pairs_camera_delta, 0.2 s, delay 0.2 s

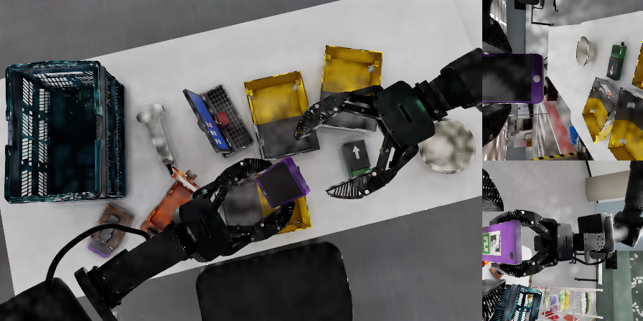R 95 8 463, -85 49 21, -48 -87 10, 78. L 54 38 503, 80 -41 43, -50 -86 10, 60. Camera 853, -1 -12 -99

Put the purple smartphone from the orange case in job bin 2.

R: position x=-14 y=+11 z=+3 rotation rx=-0.4 ry=+0.0 rz=+0.0 grip=-1 | L: position x=+0 y=+0 z=+0 rotation rx=+0.0 ry=+0.0 rz=+0.1 grip=-41
